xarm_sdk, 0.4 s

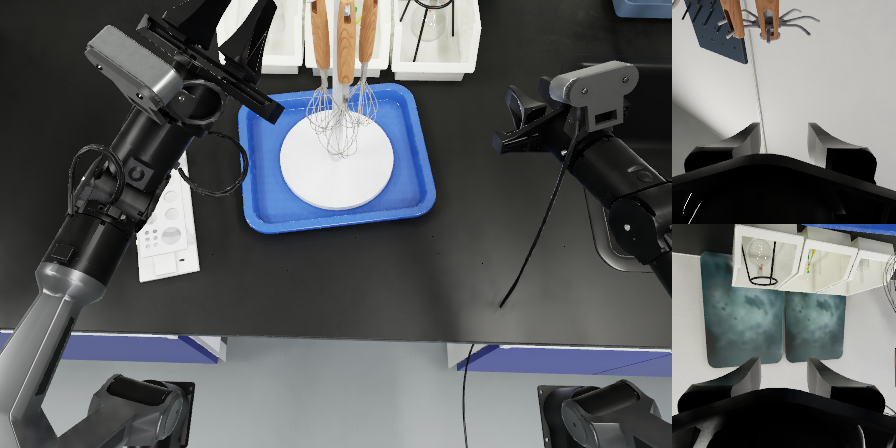R 359 -183 304, 90 30 -31, -32 95 1, 39. L 337 142 463, 71 -55 44, 60 80 2, 40. Camera -39 55 807, 40 0 -92, 1 -100 1
right.set_servo_cartesian([359.0, -183.4, 303.9, 178.8, 72.0, -162.7])
right.set_gripper_position(390)
left.set_servo_cartesian([337.2, 142.4, 462.9, 2.6, 63.9, -34.5])
left.set_gripper_position(399)

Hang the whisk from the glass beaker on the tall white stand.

finish()
